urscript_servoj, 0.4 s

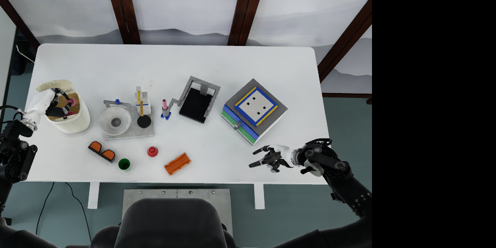R joints 102 -67 -46 96 -1 19 -20, 318 -276 159, 8 95 -30, 60 -29 -75, 90, tips -54 103 180, -55 208 187, -61 125 142, -81 131 131, -100 135 121. L joints -36 52 -43 -66 72 -2 -6, 526 358 176, 37 -77 -52, 93 27 26, 8, tips 44 117 193, 51 155 204, 49 121 147, 71 121 140, 92 120 134. Camera 59 -41 1165, 36 -1 -93, 0 -100 1
servoj([1.7804, -1.1728, -0.8101, 1.6820, -0.0261, 0.3329, -0.3564]) # right
rq_move(0) # right
set_thumb([-0.054, 0.103, 0.180]) # right
set_index([-0.055, 0.208, 0.187]) # right
set_middle([-0.061, 0.125, 0.142]) # right
set_ring([-0.081, 0.131, 0.131]) # right
set_little([-0.100, 0.135, 0.121]) # right
servoj([-0.6278, 0.9059, -0.7572, -1.1463, 1.2649, -0.0426, -0.1055]) # left
rq_move(234) # left
set_thumb([0.044, 0.117, 0.193]) # left
set_index([0.051, 0.155, 0.204]) # left
set_middle([0.049, 0.121, 0.147]) # left
set_ring([0.071, 0.121, 0.140]) # left
set_little([0.092, 0.120, 0.134]) # left

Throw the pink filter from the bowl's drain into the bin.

servoj([-0.5255, 0.9225, -0.8602, -1.0929, 1.2874, -0.0265, -0.1989]) # left
rq_move(255) # left
set_thumb([0.044, 0.116, 0.193]) # left
set_index([0.051, 0.156, 0.204]) # left
